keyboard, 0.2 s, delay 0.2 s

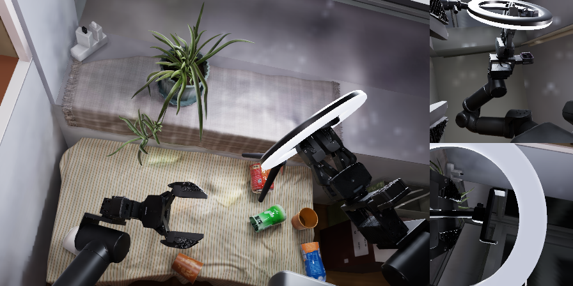R 336 573 332, -58 -5 81, 80 -19 56, 10. L 170 778 183, 88 -45 -13, -5 18 -98, 82. Camera 1133, 21 88 43, 97 -23 0

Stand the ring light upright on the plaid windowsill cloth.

R> d16 r2 w53 e8 x10 L> x1
